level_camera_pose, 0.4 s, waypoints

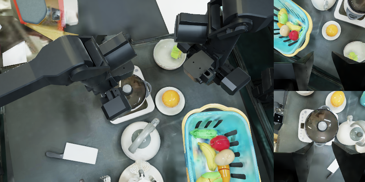R -63 607 206, 20 98 10, 47 -1 -88, 38. L 186 583 234, 0 98 -18, -62 15 77, 39. Camera 781, 1 95 31, 100 -1 0
R484652302520598510547499412038 L547646309500598482438515577039

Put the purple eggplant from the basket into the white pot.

R480649299520597510547499412039 L546646309501598482437515577039
